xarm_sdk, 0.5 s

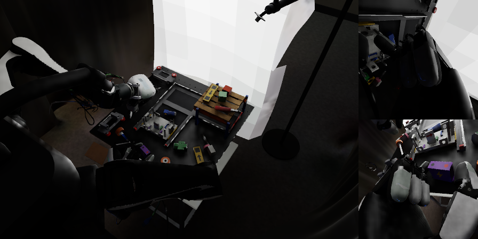R 251 -22 40, 82 -27 -50, -31 -95 0, 51, tips 35 108 72, 37 34 78, 23 74 6, 39 72 -7, 54 70 -19. L 380 93 96, -3 -23 -97, 98 -19 2, 9, tips 36 -92 71, 35 -56 73, 19 -74 13, 34 -73 -1, 49 -73 -14. Camera -164 -429 899, 55 34 -77, 53 -85 0
right.set_servo_cartesian([251.3, -22.4, 40.0, -179.9, -59.8, -18.2])
right.set_gripper_position(455)
right.move_thumb(35.4, 108.2, 71.6)
right.move_index(37.1, 33.6, 77.8)
right.move_middle(23.1, 74.3, 5.8)
right.move_ring(38.8, 72.4, -6.8)
right.move_little(54.2, 70.5, -19.4)
left.set_servo_cartesian([379.6, 93.2, 95.5, 179.1, 13.6, 78.9])
left.set_gripper_position(84)
left.move_thumb(36.5, -91.5, 71.1)
left.move_index(35.2, -55.7, 73.2)
left.move_middle(19.3, -73.6, 13.4)
left.move_ring(34.0, -73.2, -0.6)
left.move_little(48.5, -72.9, -14.4)

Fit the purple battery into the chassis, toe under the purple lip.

right.set_servo_cartesian([252.8, -21.8, 41.9, -178.9, -60.2, -19.0])
right.set_gripper_position(0)
right.move_thumb(36.0, 103.4, 70.9)
right.move_index(37.4, 38.1, 76.8)
left.set_servo_cartesian([379.9, 93.2, 95.7, 179.1, 13.6, 79.0])
left.set_gripper_position(133)
left.move_thumb(36.5, -90.8, 70.8)
left.move_index(35.1, -56.4, 72.9)
